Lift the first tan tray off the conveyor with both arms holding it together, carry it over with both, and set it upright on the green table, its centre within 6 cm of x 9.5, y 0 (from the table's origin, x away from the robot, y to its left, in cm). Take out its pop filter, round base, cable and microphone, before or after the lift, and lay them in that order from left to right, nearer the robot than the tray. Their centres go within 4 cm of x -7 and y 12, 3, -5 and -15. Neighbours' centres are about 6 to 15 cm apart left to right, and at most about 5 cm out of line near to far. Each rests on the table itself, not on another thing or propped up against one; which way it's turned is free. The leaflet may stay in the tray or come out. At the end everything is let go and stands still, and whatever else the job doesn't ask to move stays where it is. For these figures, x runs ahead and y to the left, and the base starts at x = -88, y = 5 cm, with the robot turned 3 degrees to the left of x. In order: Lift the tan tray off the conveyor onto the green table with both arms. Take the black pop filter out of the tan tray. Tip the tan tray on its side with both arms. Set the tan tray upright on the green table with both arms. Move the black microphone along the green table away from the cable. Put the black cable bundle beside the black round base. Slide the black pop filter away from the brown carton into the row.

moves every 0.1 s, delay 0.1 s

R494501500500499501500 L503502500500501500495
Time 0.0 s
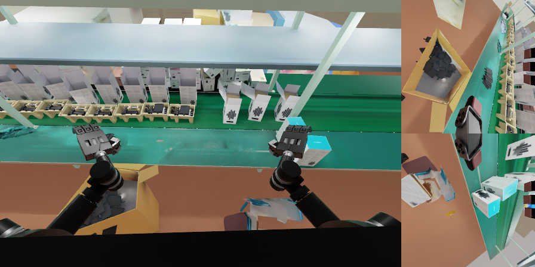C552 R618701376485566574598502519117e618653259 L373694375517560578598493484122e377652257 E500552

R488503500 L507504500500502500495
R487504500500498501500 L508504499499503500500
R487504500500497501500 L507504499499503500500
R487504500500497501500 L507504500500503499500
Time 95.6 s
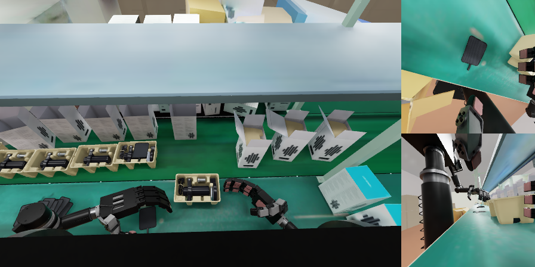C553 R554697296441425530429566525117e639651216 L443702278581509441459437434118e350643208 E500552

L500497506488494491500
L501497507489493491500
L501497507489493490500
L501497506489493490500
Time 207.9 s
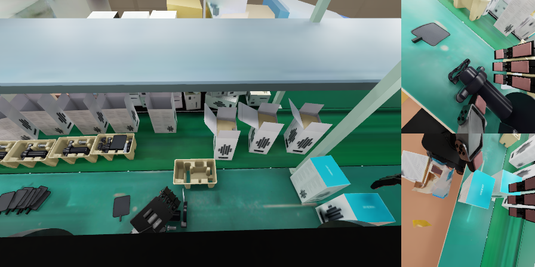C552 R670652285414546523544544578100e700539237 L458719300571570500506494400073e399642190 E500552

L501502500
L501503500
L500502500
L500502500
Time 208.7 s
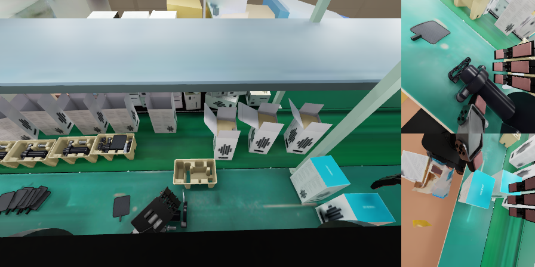C552 R670652285414546523544544578100e700539237 L458721300571570500506494400073e403641190 E500552

hold
L500500500500500500480
L500500500500500500480
hold
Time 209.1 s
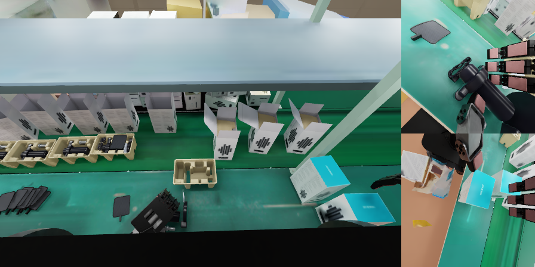C552 R670652285414546523544544578100e700539237 L458721299571570500506493400053e402641190 E500552

hold
hold
hold
L500500500500500500480
L500500500500500500480
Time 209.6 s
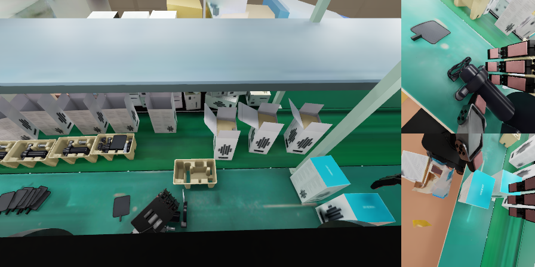C552 R670652285414546523544544578100e700539237 L458721299571570500507493400045e403641190 E500552

hold
hold
hold
hold
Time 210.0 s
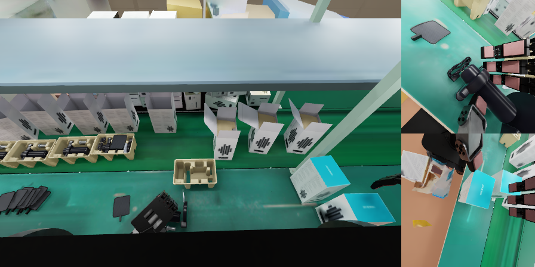C552 R670652285414546523544544578100e700539237 L458721299571570500507493400034e403641190 E500552

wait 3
L500494500
L500488500
L500479500
L500471500
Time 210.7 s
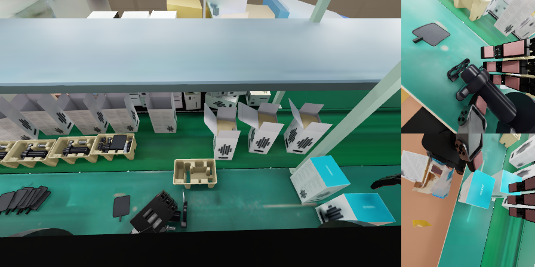C552 R670652285414546523544544578100e700539237 L458717299571570500507493400034e402640188 E500552

L500482500
L500496500
hold
hold
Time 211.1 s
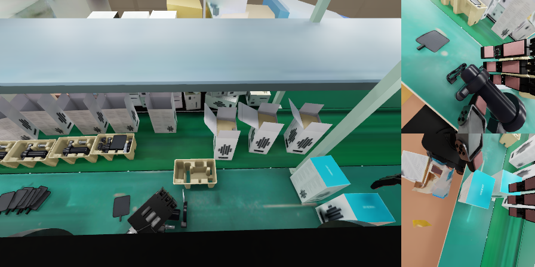C552 R670652285414546523544544578100e700539237 L458711300571570500507493400034e400639185 E500552

L497480500503502497500
L494460499507504494500
L498461500507505494500
L504467501506505494500
L516475503506506495500
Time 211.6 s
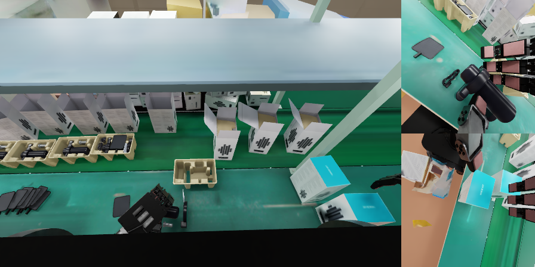C552 R670652285414546523544544578100e700539237 L458696299577564501500502400034e396638183 E500552

L525482503504508496500
L521489503502506497500e496508512
L514496504502503499500
L513498503501503499500
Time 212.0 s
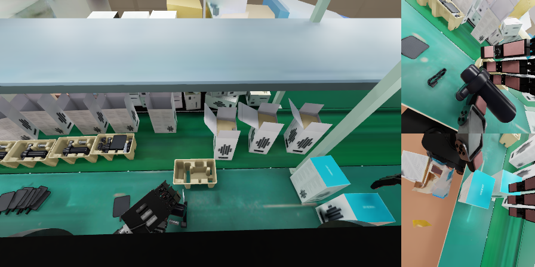C552 R670652285414546523544544578100e700539237 L466689301580560498491507401034e394641186 E500552

L514498502500503499500
L514498502501503499500
L513498502501504499500
L509498502
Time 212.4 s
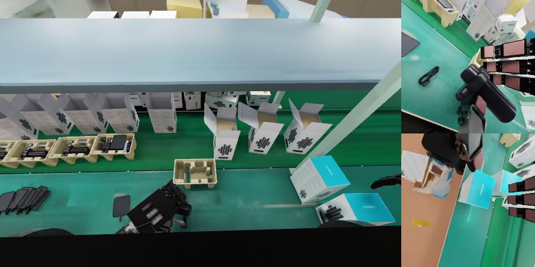C552 R670652285414546523544544578100e700539237 L472689301581559494487509401034e395642190 E500552

L509499502501502500500
L513500502501503499500
L514499502501503499500
L513499502501503499500
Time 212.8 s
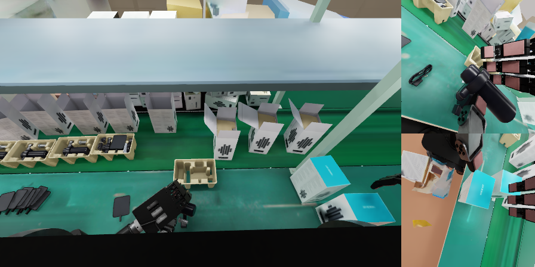C552 R670652285414546523544544578100e700539237 L477688302581558491483510402034e396644193 E500552

L513499502500503499500
L514499503500503500500
L513499503501503500500
L512500502
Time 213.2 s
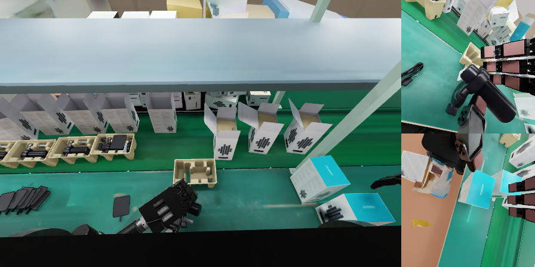C552 R670652285414546523544544578100e700539237 L483688303581558488478510403034e397646197 E500552

L513501501500503500500
L514500501500504499500e498505512
L513501502501503500500
L513502501501503500500
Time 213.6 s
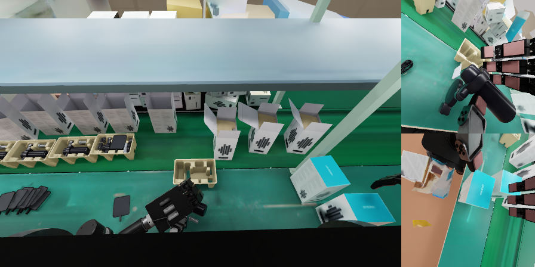C552 R670652285414546523544544578100e700539237 L489689304581557485474511404034e398647201 E500552

L514501501500503500500
L512500502500502500500
L512501502501502500500
L513504500500503500500
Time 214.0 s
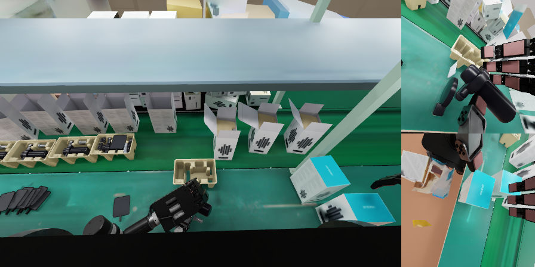C552 R670652285414546523544544578100e700539237 L494689304580558482470511405034e400648205 E500552

L513504500500503500500
L513503501500503501500
L513503501500503501500
L513503500500503500500
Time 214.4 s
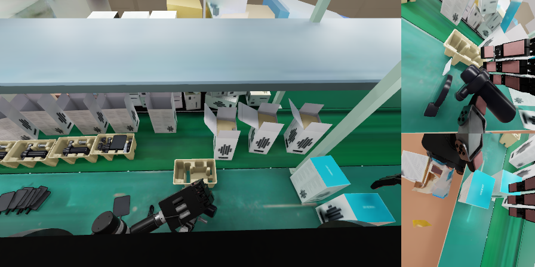C552 R670652285414546523544544578100e700539237 L500691304578558478466511407034e402649209 E500552

L513504500500503500500
L512505501500503501500
L512505500499503501500
L512505500500503501500
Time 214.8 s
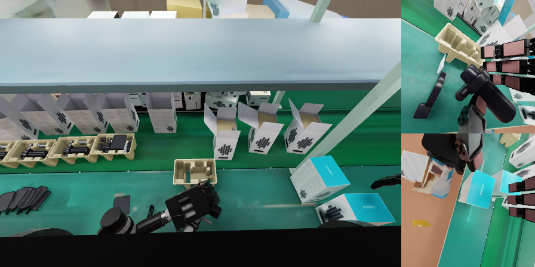C552 R670652285414546523544544578100e700539237 L505693304577559474461510408034e405650214 E500552

L512505500500502502500
L513505500499502502500
L513506500500503501500e502502513
L512506500500503501500e501502514
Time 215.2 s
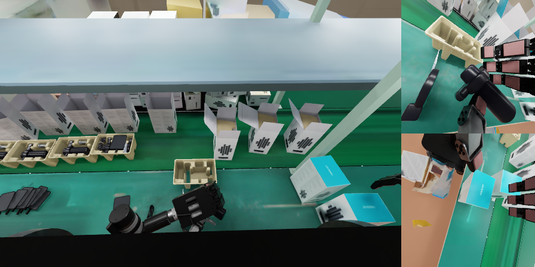C552 R670652285414546523544544578100e700539237 L511696304574560471458508410034e407650218 E500552

L507503500
L507503500500502501500
L510507500
L511507500500502502500
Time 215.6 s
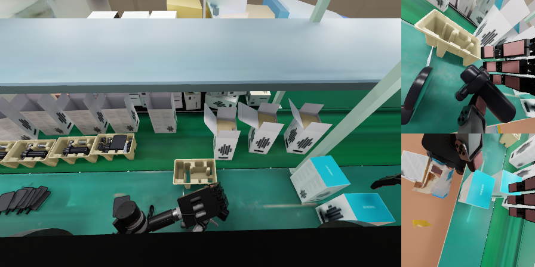C552 R670652285414546523544544578100e700539237 L514699304572561468455507411034e408650222 E500552

L511507499499503502500
L511507500500503502500
L511507500500502502500
L509505500499502501500
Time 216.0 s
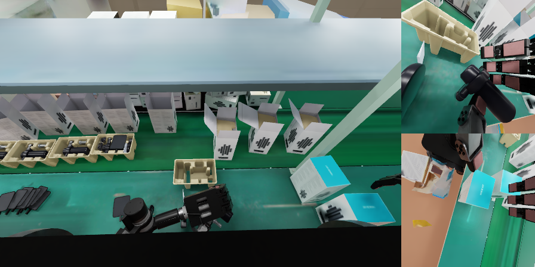C552 R670652285414546523544544578100e700539237 L518702304569563465451505413034e411650226 E500552

L508507500499502502500e500501513
L508509501500502503500e501500514
L508510500500502503500
L509510501499502503500
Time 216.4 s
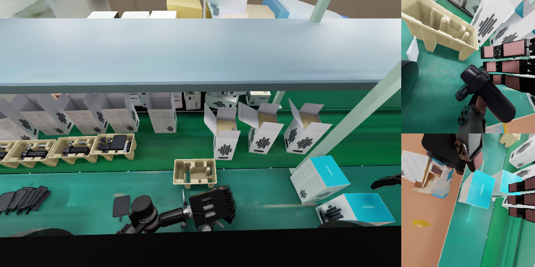C552 R670652285414546523544544578100e700539237 L523706304566565462448502414034e412650231 E500552

L509510500499502503500
L507509500500502503500
L504504500
L503504501499500501500
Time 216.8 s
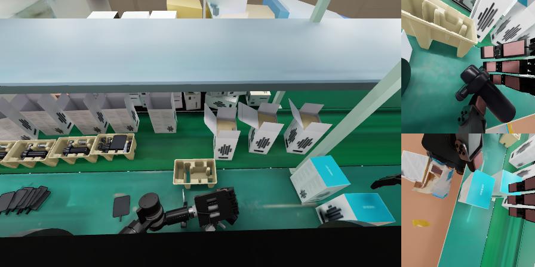C552 R670652285414546523544544578100e700539237 L526710304562567460446499416034e415649236 E500552

L504507501499501502500e499500510
L504507501500501502500e499500512
L503506501500501502500
L503506500499501502500
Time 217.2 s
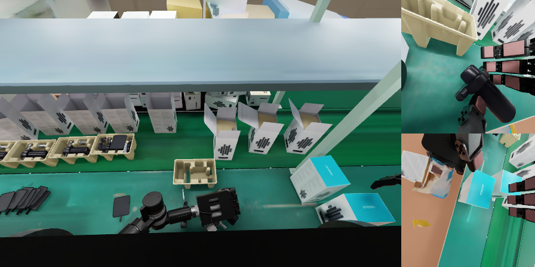C552 R670652285414546523544544578100e700539237 L527712304560568459445497416034e415649239 E500552

L503505501500501502500
L503505500
L503504500500500502500
L502503500
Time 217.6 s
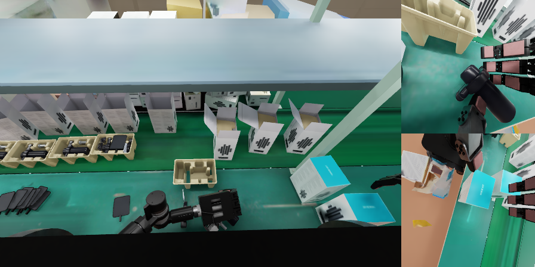C552 R670652285414546523544544578100e700539237 L528715304557570457444495417034e417648241 E500552

L502503501500501501500e498500509
L502503501e497500510
L502503501
L501503500500500501500
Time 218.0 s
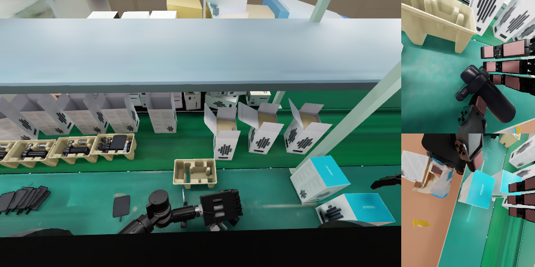C552 R670652285414546523544544578100e700539237 L529717304556571457444494417034e417648243 E500552

hold
L501501500
hold
L500501501
